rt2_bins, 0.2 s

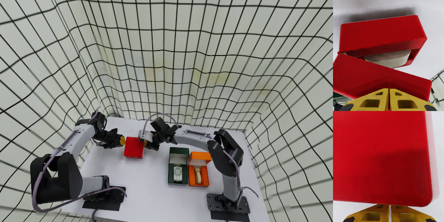R 245 133 85, 0 68 -73, 100 2 2, 0. L 232 258 115, 18 -54 -82, 98 6 18, 0. Camera -110 7 793, 66 3 -75, 6 -100 2

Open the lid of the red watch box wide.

0 120 129 133 127 103 134 255 124 129 132 129 104 123 255
